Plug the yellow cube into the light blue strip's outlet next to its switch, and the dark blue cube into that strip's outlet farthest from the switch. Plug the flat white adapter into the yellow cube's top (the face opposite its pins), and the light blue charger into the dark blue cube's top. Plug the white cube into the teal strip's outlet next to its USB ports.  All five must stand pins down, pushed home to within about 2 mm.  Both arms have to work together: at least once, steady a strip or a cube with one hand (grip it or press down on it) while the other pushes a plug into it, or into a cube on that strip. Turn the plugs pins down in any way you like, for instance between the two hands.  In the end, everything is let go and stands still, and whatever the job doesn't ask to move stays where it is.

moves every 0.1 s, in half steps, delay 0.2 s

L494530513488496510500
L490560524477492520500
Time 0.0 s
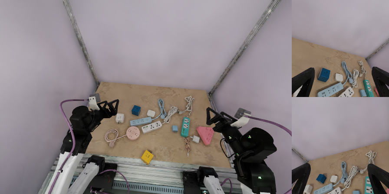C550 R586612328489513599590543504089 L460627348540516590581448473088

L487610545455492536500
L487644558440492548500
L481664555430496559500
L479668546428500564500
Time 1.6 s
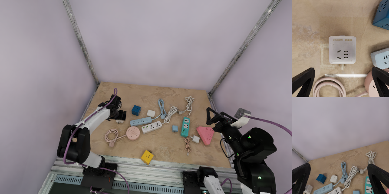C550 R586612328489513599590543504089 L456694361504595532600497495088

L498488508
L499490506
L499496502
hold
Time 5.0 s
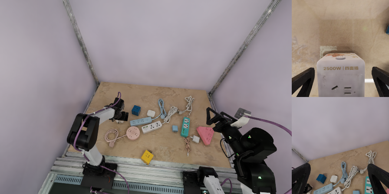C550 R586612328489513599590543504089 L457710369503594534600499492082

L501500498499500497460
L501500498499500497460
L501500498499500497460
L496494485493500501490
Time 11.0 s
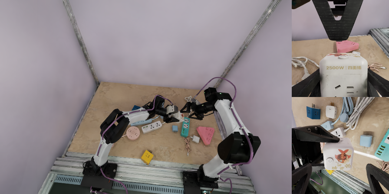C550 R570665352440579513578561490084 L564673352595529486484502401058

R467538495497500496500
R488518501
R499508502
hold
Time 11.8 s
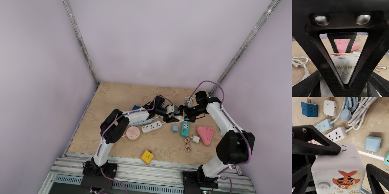C550 R563674352440579510579561490084 L564673352595529486485502401058

hold
hold
hold
hold
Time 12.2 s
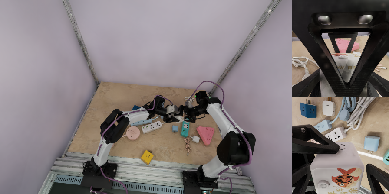C550 R563674351441580511579560489084 L564673352595529486485502401058

hold
hold
R500500500499500502460
R498500499499500502460
R498500499499500502460
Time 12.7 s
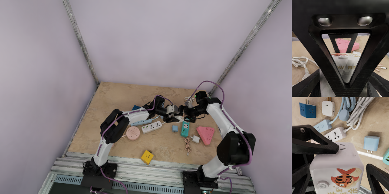C550 R563674351441580511579560489077 L564673352595529486485502401058

R500500500500500500460
R500500500499500502460
R500500500499500502460
L500500500500500500523
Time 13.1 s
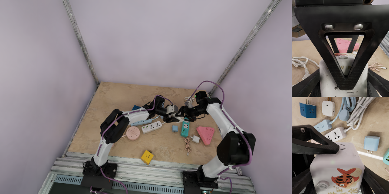C550 R563674351441580511579560489057 L564673352595529486485502401058

L500500500500500500523
L500500500500500500521
L498504499
L498506499
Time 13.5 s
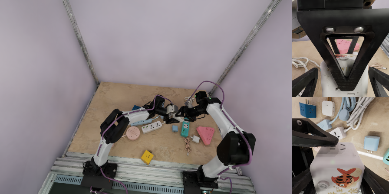C550 R563674351441580511579560489057 L564672353595529486485502401078

L498506499
L498506499
L479504496498502504500
L460504496497504505500
L419510520487488516500
L380514543479470525500
R532522498492508476490 L345520581469438540500
R567544495482518451490 L335526607466414550500
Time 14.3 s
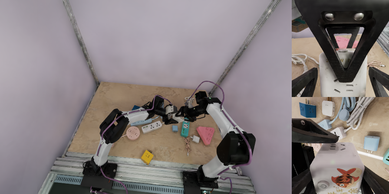C550 R563674351441580511579560489057 L560675353594532487487499401079

R611562497475526420490 L325546605459400560506
R645570501470534398490 L315570593454392564506
R640560516479530403490 L294582572454388566507
R626550525487526413490 L278580555455388567500
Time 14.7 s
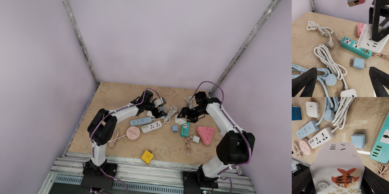C550 R571680351457590508588543480057 L539676369585550515525487404082

R587548519493516438490 L272558536464390563500
R555550514496508458490 L271536524473394558500
R533544505496504471490 L302528515482412549500
R521544495495502479490 L333528513487428538500
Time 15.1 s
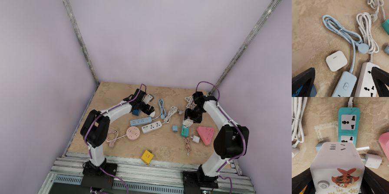C550 R585689352490599502594510467057 L511685379552575540572486432087

R517532493495502484490 L384538505488452528500
R515522496496500487490 L420546498489470521500
R513512500497500487490 L450536493491482513500
R513510500497500487490 L467532490493490510500
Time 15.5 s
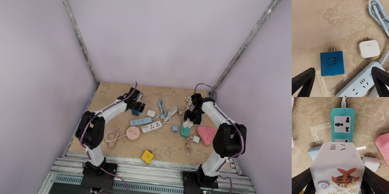C550 R587693352494600501594506466057 L492687383526584548591496458087

R513510500497500487490 L470530489491492509500
R513510500497500487490 L471528490491494509500
R512508499499500488490 L473524491494494508500
R509506500500500491490 L473526491494494508500
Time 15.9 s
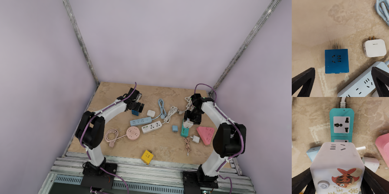C550 R587694352495600500594505466057 L490688383523584549592497461087

R505502498 L476524490492494507500
R504500497 L484516492495496506500
L493508496
L499504497
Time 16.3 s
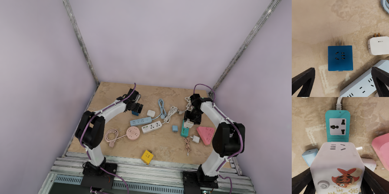C550 R589695352500600500594500466057 L487690382520586547593499463087

hold
hold
hold
hold
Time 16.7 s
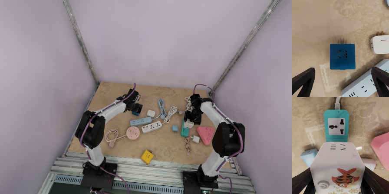C550 R589695352500600499594500466057 L486691382518586547593500464087

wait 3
R498504499
R498512499498500499490
R498510499
R498506504
R500504504
R501504503
R501504503
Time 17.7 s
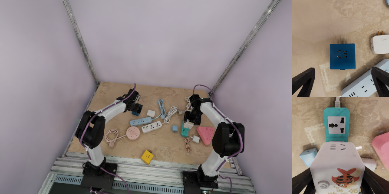C550 R588696351500600499594499466057 L486691382518587547593500464087

R501504503
R501504503
R501504503
R501504503
R501504503
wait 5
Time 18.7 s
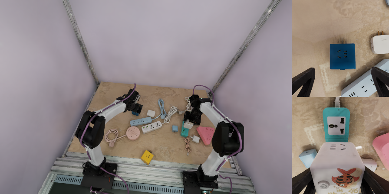C550 R588697351501600498594499466057 L486691382518587547593500464087

R502502501
R500508500498500499490
R500512500
R499516497494500499490
R500514496
R502508496
hold
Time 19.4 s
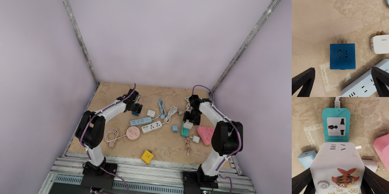C550 R588698352501600497594498466057 L486691382518587547593500464087

hold
R501508498
R501516498500500500490
R501526498502500501490
R500534496
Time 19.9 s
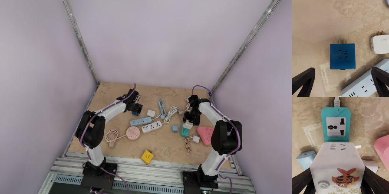C550 R588699352501600497594498466057 L486691382518587547593500464087

R502536496504500500490
R501534498
R501532494
R502524496
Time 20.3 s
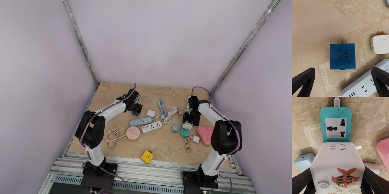C550 R588702352501600498594498466057 L486691382518587547593500464087

R501522494
R501522494
R501522494
R501522494
R501522494
R501522494
R501522494
R501522494
R501522494
R501522494
R501522494
R502512496500500500527 L506504514504500497500
R500500500500500500527 L514510530509502496500
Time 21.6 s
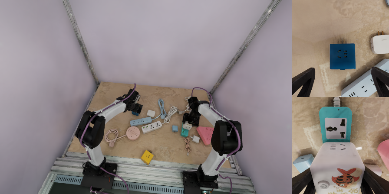C550 R588702352501600499594499466057 L486691382518587547593500464087

R500500500500500500525 L520536541507502495500
L521558546506502496500
R502486483492500498500 L519568543503502499500
R502474470487500500500 L514568538500500500500
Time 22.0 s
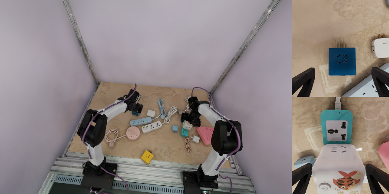C550 R588703353501600500594499466083 L488695385519586548593500464087

R502450474489500499500 L511546532
R499430484494500499500 L509524527503500499500
R498426499502500501500 L505498525506500496500
R499432506506500501500 L506486523506500496500
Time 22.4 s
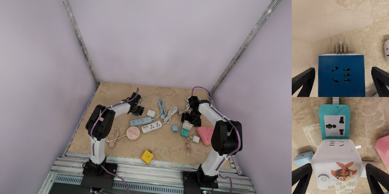C550 R589700351501600496594498466083 L489708387517588544593500464087

R500452500 L504480522507500495500
R499468493 L505480521506500496500
R500476491 L504480520506500496500
R500478491 L504480520506500496500
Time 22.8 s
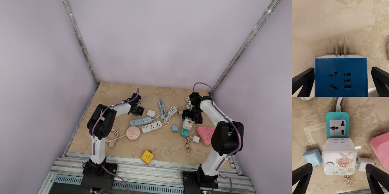C550 R588693353501600498594498466083 L489710388517588544593500464087

R499478493 L504482518506500496500
R501478494 L502486514
R500480496 L500492509
R499484497 L498496504
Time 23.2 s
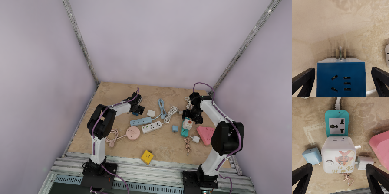C550 R588692352501600497594498466083 L490708390518587546593500464087

R500492500 L500498500
hold
hold
hold
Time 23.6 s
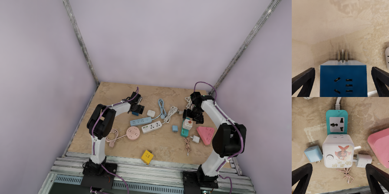C550 R588690352501600499594498466083 L490707391518587547594500465087

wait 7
L501500498500502500460
L501500498500500500460
L501500498500500500460
L501500498500500500460
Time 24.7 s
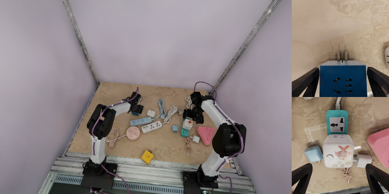C550 R588690352501600499594498466083 L490707391518586547593500464067

L501500498500500500460
L501500498500500500460
R495486506502492501500 L495496488494500504490
R488468510504484502500 L489492477488500505490
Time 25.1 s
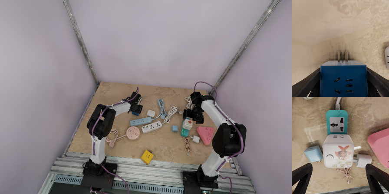C550 R588690352501600499594498466083 L490707391518586547593500464060

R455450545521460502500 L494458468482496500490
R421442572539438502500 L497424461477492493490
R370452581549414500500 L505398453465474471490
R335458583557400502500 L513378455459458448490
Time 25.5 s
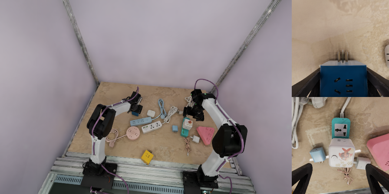C550 R587685356501600506596500473083 L489707389517588543593499464060

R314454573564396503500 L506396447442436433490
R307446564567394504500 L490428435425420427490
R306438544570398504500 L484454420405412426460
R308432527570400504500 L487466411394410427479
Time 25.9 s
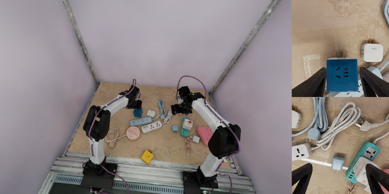C550 R563681366493596526598502520083 L491693385530590532595474483036

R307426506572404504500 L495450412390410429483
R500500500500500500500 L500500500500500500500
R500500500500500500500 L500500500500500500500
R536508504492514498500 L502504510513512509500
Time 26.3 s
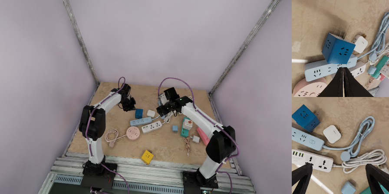C550 R535675369474587543578493562083 L487690376548587511580451536000

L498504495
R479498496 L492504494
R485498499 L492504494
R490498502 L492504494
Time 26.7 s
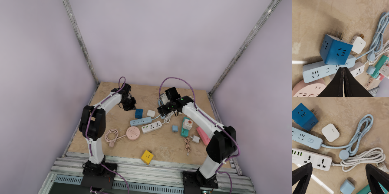C550 R539676369477588541581494558083 L489690378548587514581450530000

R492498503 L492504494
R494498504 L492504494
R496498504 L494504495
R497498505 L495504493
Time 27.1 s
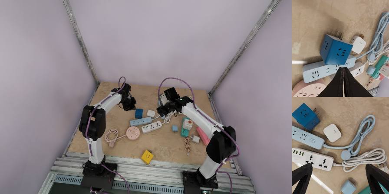C550 R538676368477588541580494559083 L488690378548587514581450530000

R497498505 L498504495
L499502497
hold
hold
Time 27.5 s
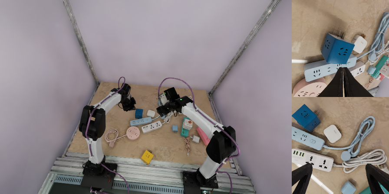C550 R538675369476588542580494559083 L488690377547587513582451531000

hold
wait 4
L486508502512508526526
L471514504521516551526
L487500503538534575540
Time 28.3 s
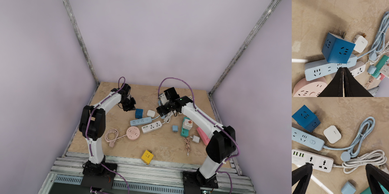C550 R537675369476588542580494559083 L487690377547588512582452532002

L511476501551552590540
L542464501554558580540
L554460504552554566537
L530480508536536545521
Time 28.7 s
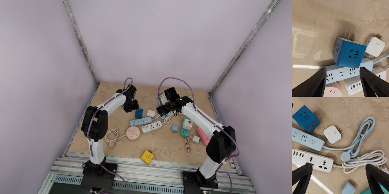C550 R537675369476588542580494559083 L488692376522596520596475513059

L511496514523520530511
L498496521516510517500
L499498520513506511500
L504498515510506507500
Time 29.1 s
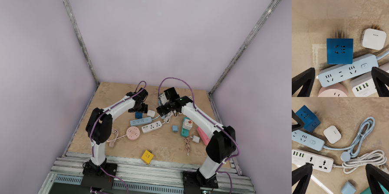C550 R537675369476588542580494559083 L494691374507595529600495491087

L504498513509504504500
L505498512509504504500
L505500512509504504500
L504500509506504505500
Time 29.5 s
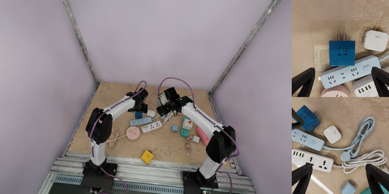C550 R537675369476588542580494559083 L494690375506595531600497491087

L504502506
L502504501
L504500500
L503496499
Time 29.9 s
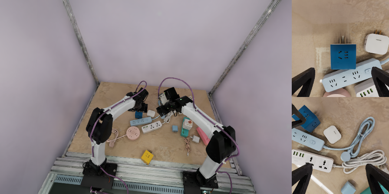C550 R537675369476588542580494559083 L493690376504594534599499490087

L502496501
L502496501
L502496501
L502496501
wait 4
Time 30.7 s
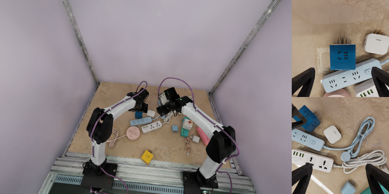C550 R537675369476588542580494559083 L494690376504594534599500489087

hold
L506510510504500496500
L514518525508500493500
L513546531506500492500
L508576533
L500596522496500500500
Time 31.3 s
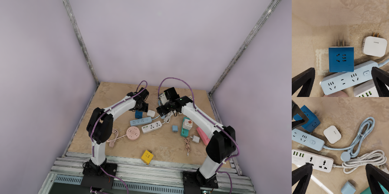C550 R537675369476588542580494559083 L495690378506593537599498489087

L493602514492500503500
L488578510493500501500
L484558505493498501500
L486534502
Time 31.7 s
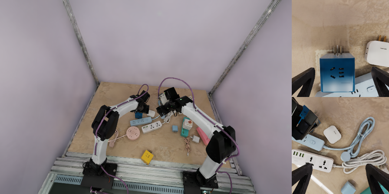C550 R537675369476588542580494559083 L497702381505593536599499489087

L489522499
L490518497
L490516497
L491516496
